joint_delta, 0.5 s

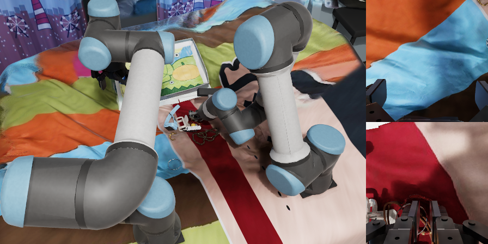R joints -161 -62 146 -206 -95 31, 396 -25 10, 52 9 -85, -17 -96 -20, 12. L joints -203 -117 115 -89 -89 17, 334 284 325, 1 1 -100, -64 -77 -2, 85. Camera -489 377 1104, 61 -23 -76, -35 -94 0

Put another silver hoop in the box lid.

R498501502497501498488
